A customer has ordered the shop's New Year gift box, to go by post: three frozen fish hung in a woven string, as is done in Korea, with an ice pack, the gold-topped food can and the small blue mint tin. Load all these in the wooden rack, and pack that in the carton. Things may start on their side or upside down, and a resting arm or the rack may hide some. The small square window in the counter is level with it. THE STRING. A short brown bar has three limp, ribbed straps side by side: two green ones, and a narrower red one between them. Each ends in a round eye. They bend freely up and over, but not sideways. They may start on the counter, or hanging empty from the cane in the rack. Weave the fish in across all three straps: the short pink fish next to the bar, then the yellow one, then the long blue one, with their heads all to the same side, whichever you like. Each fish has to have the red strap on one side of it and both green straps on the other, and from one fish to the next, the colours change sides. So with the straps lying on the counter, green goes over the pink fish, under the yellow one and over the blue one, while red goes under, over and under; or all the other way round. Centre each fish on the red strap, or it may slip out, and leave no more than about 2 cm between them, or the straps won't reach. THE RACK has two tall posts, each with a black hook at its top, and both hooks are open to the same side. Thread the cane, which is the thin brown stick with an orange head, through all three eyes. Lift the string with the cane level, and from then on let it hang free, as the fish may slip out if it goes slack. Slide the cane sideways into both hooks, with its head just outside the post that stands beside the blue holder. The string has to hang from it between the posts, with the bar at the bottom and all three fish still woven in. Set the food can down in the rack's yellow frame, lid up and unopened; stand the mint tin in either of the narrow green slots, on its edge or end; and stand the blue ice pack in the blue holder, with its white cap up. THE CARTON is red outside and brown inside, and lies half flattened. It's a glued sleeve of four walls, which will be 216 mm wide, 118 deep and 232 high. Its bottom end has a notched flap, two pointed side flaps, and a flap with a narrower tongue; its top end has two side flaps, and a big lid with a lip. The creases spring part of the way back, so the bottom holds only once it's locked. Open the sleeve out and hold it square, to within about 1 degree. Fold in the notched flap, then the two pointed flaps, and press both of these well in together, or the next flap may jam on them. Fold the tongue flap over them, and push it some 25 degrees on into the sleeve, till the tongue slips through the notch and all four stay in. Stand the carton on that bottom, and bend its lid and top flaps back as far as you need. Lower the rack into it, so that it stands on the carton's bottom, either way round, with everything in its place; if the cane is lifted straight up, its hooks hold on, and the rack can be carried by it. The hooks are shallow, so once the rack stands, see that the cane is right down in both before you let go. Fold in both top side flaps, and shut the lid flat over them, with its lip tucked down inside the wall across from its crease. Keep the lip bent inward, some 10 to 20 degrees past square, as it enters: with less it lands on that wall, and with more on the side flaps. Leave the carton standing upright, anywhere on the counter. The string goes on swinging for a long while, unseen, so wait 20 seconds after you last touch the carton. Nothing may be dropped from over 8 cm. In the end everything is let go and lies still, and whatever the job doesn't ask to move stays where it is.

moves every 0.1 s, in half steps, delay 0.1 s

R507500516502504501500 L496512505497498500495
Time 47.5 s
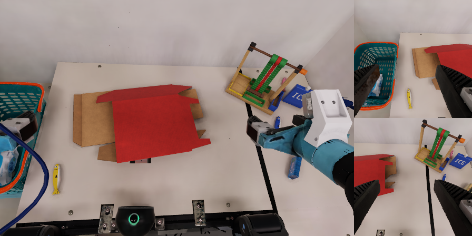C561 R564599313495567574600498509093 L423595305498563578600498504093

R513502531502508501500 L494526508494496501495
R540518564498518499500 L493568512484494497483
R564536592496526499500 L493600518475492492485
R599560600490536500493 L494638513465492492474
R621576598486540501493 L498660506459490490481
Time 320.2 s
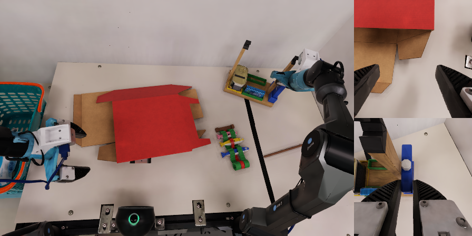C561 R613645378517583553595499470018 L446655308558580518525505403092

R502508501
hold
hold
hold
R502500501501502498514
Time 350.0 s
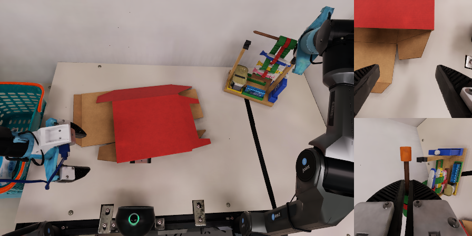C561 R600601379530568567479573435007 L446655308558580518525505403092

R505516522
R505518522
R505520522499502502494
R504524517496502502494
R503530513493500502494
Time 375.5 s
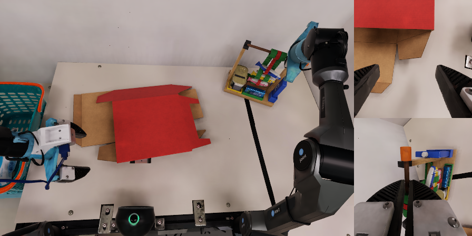C561 R601616380529575559476566428007 L446655308558580518525505403092

R500492503
R500492503
R497492503
R499492502
R499492502
R497492503
R499492504
R500494503
R500494503
R499494502
R499494502
R497494503
R499494502
R500494503
R500494503
R499494502
R499494502
R497496503
R496500505507500501494
R496502505508500499494
R497502503507500501494
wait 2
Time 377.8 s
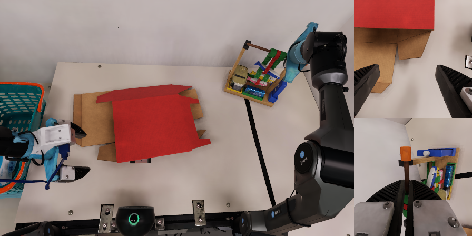C561 R601616381528573562476568431007 L446655308558580518525505403092

hold
hold
hold
hold
hold
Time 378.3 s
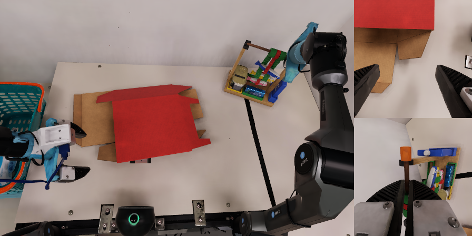C561 R601616381528573563477569431007 L446655308558580518525505403092

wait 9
R502504501
R500506503
R501510506
R501516506497500500494
R502520507
R501526508
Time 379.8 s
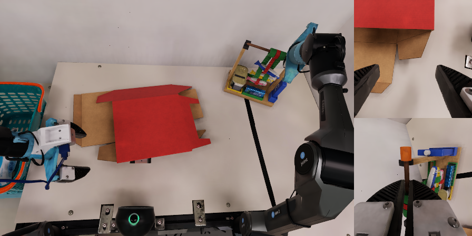C561 R601616381528572563476569432007 L446655308558580518525505403092

R502532510494500501494
R502534510492500501494
R502530507493500502494
R501524506494500501494
R501518506
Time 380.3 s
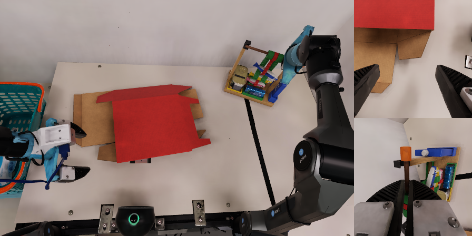C561 R601620382528574562476568430007 L446655308558580518525505403092

R500516503
R502516504
R500514503
R500514503
R502514504
R502514504
R500514503
R500514503
R500514503
R502514504
R500514503
R502514501
R500514503
R500514503
R500514503
R500514503
R500514503
R500512503
R502508501
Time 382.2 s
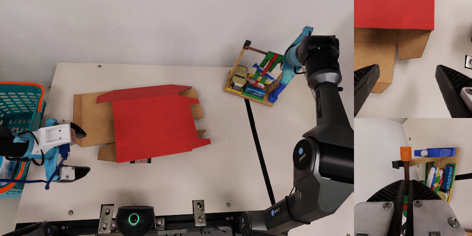C561 R601621383528574561476567430007 L446655308558580518525505403092

hold
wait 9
R499500502
R500500503
R501500506
R502500507
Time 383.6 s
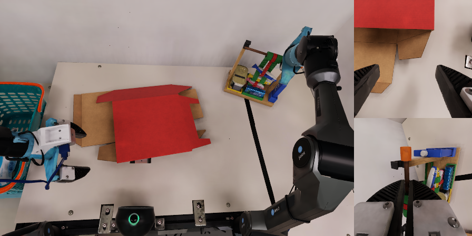C561 R601622383528574561476567429007 L446655308558580518525505403092

R502500507500498500494
R502500507
R500500503
R499502502
R500502500
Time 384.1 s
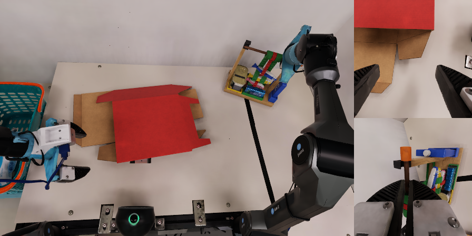C561 R602622385528574561478567429007 L446655308558580518525505403092

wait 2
R500502503
R501502506
R504502508
R505502509
R505502509
R504500508
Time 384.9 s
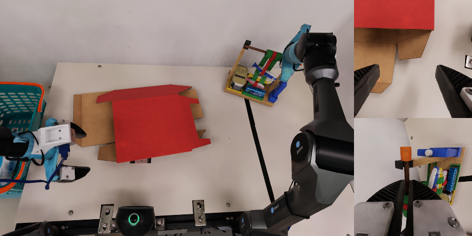C561 R602622386528574561478567429007 L446655308558580518525505403092

R504502511
R504502511
R504502511
R504502508
R502504504
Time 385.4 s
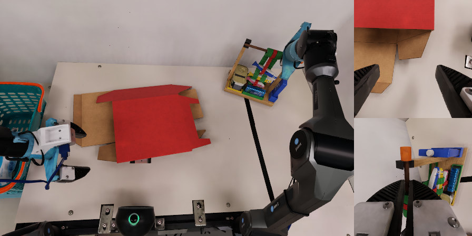C561 R602621388528574561478567429007 L446655308558580518525505403092

R500504503
R502504501
R502504501
R502504501
R502504501
R502504501
R502504501
R502504501
hold
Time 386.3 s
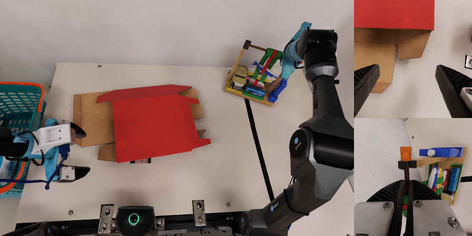C561 R602621388528574561478566429007 L446655308558580518525505403092

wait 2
R502502504
R502504504
R502506504
R499506504
R499508502
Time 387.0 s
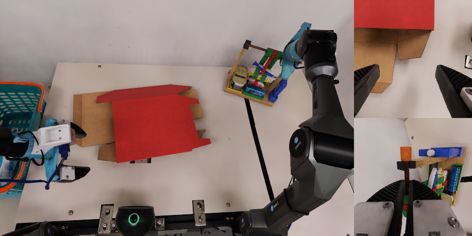C561 R603622388528575561477566429007 L446655308558580518525505403092

R500512500
R498512499
R498512496
R497512495
R497512495
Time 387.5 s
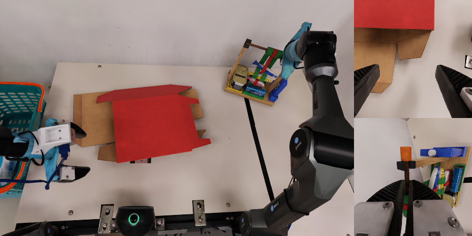C561 R603622389528573562477568430007 L446655308558580518525505403092

R497512495
R497512495
R497512495
R498512496
R498512496
R498512496
R497512495
R497512495
R498510496
R498510496
R497510497
R497510497496500499520
R498510496496500499520
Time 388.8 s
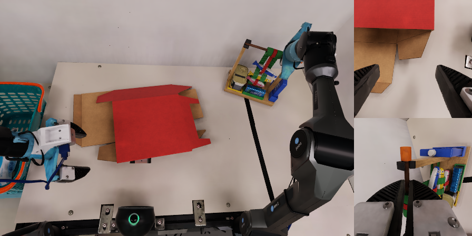C561 R603622389528573562477568430009 L446655308558580518525505403092

R498510496496500499514
R500510497
R498510496
R499510494
R501510496
R499508494
R498508496
R498508496
R501508496
R501508496
R499508494
R498508496
R499508494
R499508494
R499508494
R499508494
R499508494
R499508494
R501506496
R501506496
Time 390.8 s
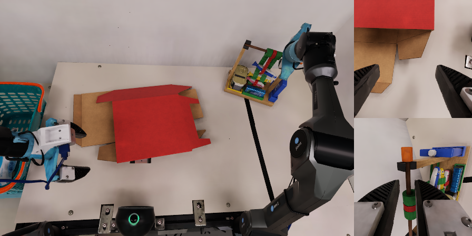C561 R603622389528573562476568430025 L446655308558580518525505403092

R500506497
R498504496
R498504496
R498504496
R498504496
R498504496
R500504497
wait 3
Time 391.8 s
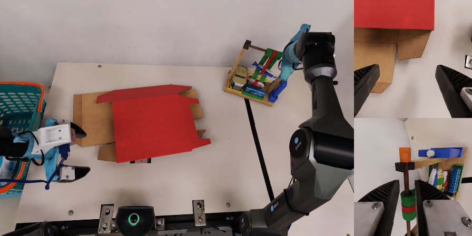C561 R603623388528574561477567429025 L446655308558580518525505403092

R496494489497500500500
R494488479496500502500
R488470467
R485450459497500500500
R480436458
R479432462503500500500
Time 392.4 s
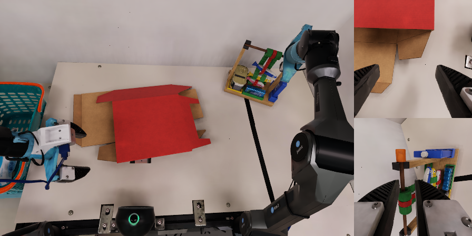C561 R602621383528577557476564427025 L446655308558580518525505403092

R484436476508498499500
R487442487511498499500
R494458495508498499500
R496470499506498499500
R496478499
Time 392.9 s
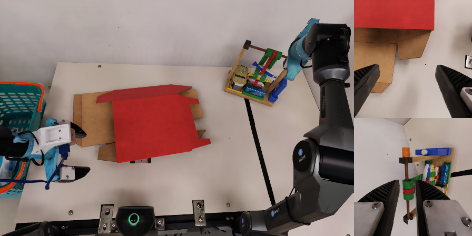C561 R600613379528576559477565428025 L446655308558580518525505403092

R496480499
R497482500
R497482500
R497482500
R496482499
R497482500
R497484500
R497484500
R497484500
R497484500
R497486500
R496486499
R496488499
R496488499
R496488499
R497488500
R496488499
R497490500
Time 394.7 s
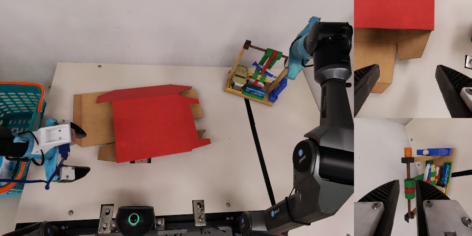C561 R599612379528575559477566428025 L446655308558580518525505403092

R497490500
R497490500
R497492500
R497492500
R497490500
R497490500
R497492500
R497492500
R497492500
R482488509507490498500 L499512507497494497500
R469486516511480496500 L500524516495488496500
R439490520511456486487 L504546517488482493500
R417496522512438476487 L507566514481478489500
R396508510510420459480 L518566510481482489500
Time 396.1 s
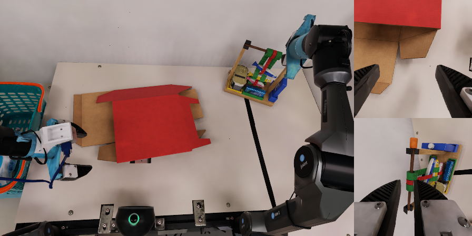C561 R594610381522572566491569428017 L446660309559579519531500405092

R385514498512410448486 L529556509485490490500
R392530486508414447500 L542536509494498495500
R404542478502422450500 L550520508501506498500
R417540484496430455500 L553510508506510499500
R422536490493434458500 L553508508507510501500
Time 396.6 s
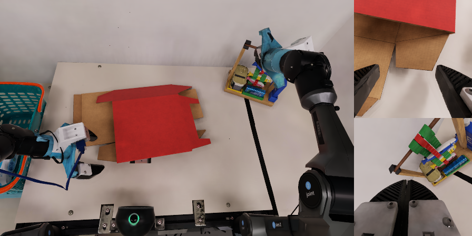C561 R572616379501567574553563443000 L453668312561577516534493406092

R407532503491420454500 L553508508507510501500
R389542509489406447500 L553510508507510501500
R372550516493392442500 L555508506506510502500
R366548521500384443500 L555508506506510502500
R375542519508390450500 L549506504504510501500
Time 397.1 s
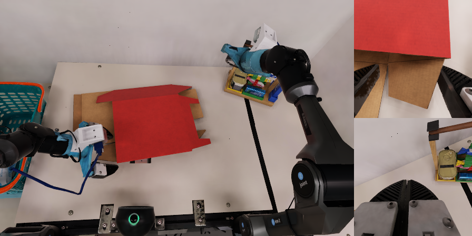C561 R551623380481574565594533491000 L465669313562577515526498403092

R384534515511398455500 L539502503506510499500
R407526512514418465500 L522500505504506501500
R424522510513432472500 L511500506
R450516508511454481500 L504500508
R467510509510470488500 L502500507
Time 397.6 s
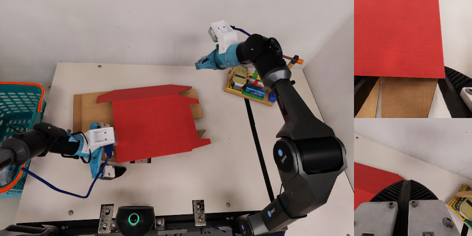C561 R531629382464577552585504553000 L470669312562577513521499402092

R482506506505484494500 L502500507
R489502507503494500500 L502500507
R495502506 L502500507
R496502505 L502500507
R496502505 L502500507
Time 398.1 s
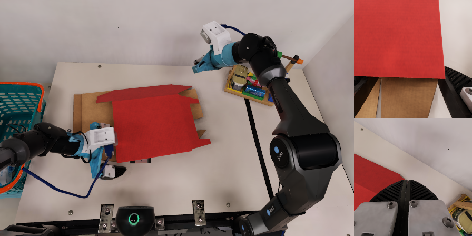C561 R528630383462577551579498561000 L471669312562577513520500402092

R496502505 L502500507
R496504505 L501500506
R496504505 L500500503
R496504505
R498504506
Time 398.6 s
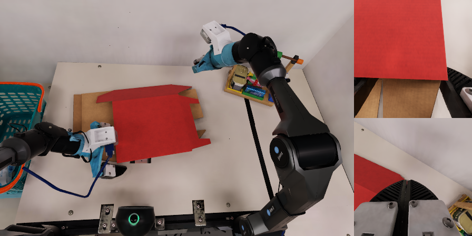C561 R528630383462577551579498561000 L471669313562577513521500402092

R498504506
R499502504
R499500504
R499498504
R499498504
R499498504
R499498504
R499498504
R499498504
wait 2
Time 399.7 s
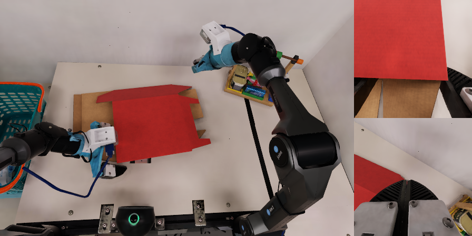C561 R527631383462577551579499561000 L471669313562577513521500402092

hold
hold
hold
L500496503498502499481
L499492504498504499481
L498486509498504499478
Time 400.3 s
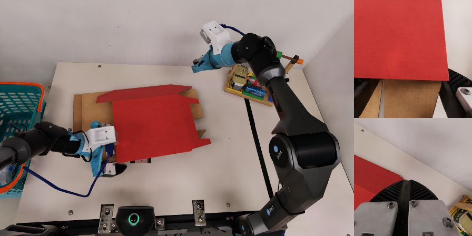C561 R527630383462577551579499561000 L471669313562577514520501402080

L498484509497504500487
L497482510497502500472
L497480513497500500477
L497480513497500500481
L495482512496498499489
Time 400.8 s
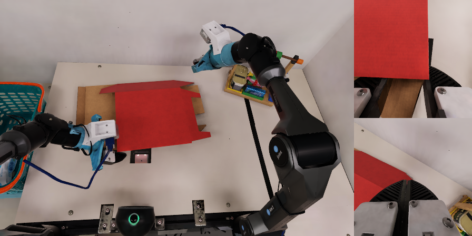C561 R527630383462577551579499561000 L471665317562577514518503402043

L494482511493500499480
L495484509493500499483
L497486510491498498482
L496492505490498500487
L496494505490500500483
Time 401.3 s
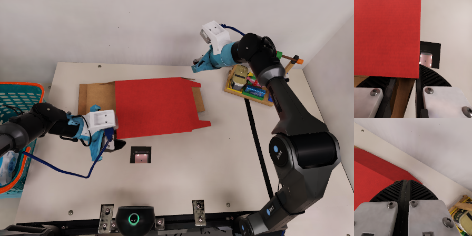C561 R527630383462577551579499561000 L471660323562576516518505402023

L495496503488500498486
L496498502487498500483
L497504497486498499487
L497510487484498500490
L497514479484500500492
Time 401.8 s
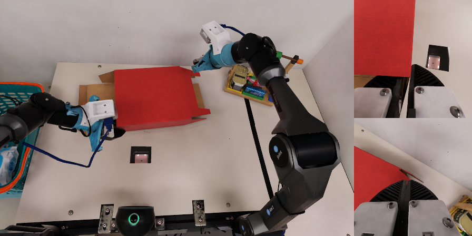C561 R527630383462577551579499561000 L470657329562576518520508402009

L498514477486500499492
L498514477486500499492
L498516477486500499492
L498516477486500499492
L498514477486500499492
L498514477486500499492
L499516476486500499492
L499516476486500499492
L498516477486500499492
L498516477486500499492
L498516477486500499492
L498514477486500499492
L499514476486500499492
L499514479487500500492
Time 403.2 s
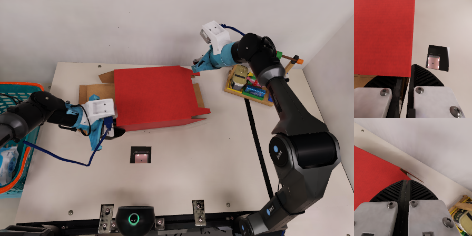C561 R527630383462577551579499561000 L470656329563576518519507402009

L499514479487500500492
L499514479487500500492
L499514479487500500492
L499514479487500500492
L499514479487500500492
L499514479487500500492
L500514482490500500492
L498512483492500501492
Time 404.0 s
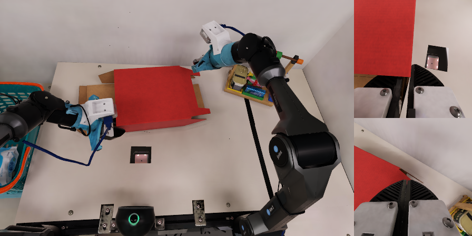C561 R527630383462577551579499561000 L470656329563576517520505402009

L498514483492500501492
L500514484492500501492
L500514484493502502492
L498512483493502502492
L498514483493502502492
L500514484494502501492
L500512484494502501492
L498514483493502502492
L498514483493502502492
L500516484494502501514
L500518484494500501508
